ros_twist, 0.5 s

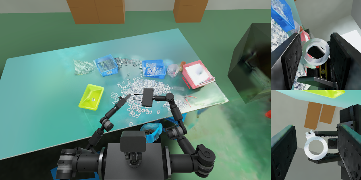R 552 9 228, 17 97 -15, -97 13 -22, 40. L 549 57 249, 75 -66 0, -26 -28 92, 28. Camera -115 -24 1338, 55 2 -83, 1 -100 -2

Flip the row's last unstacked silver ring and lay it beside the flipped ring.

right_twist: {linear: {x: 0.003, y: 0.014, z: 0.014}, angular: {x: -0.01, y: -0.02, z: 0.00}}
right_gripper: {position: 0.038}
left_twist: {linear: {x: 0.000, y: 0.000, z: 0.000}, angular: {x: 0.00, y: 0.00, z: 0.00}}
left_gripper: {position: 0.022}
